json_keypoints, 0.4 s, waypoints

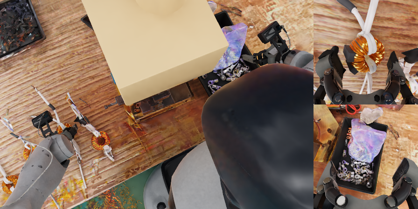R 353 -345 222, 77 22 -60, 25 -97 -3, 121. L 400 422 22, 38 2 -93, 13 -99 3, 91. Camera 147 136 1174, 17 -8 -98, -44 -90 0
{"right": {"points": [260.2, -371.0, 293.9, 335.1, -277.0, 223.9, 370.1, -413.1, 220.0]}, "left": {"points": [354.9, 418.9, 133.4, 407.3, 366.6, 23.9, 393.3, 476.9, 20.9]}}

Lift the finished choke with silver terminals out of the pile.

{"left": {"points": [356.8, 419.3, 129.5, 405.8, 393.2, 19.2, 398.4, 451.1, 17.7]}}
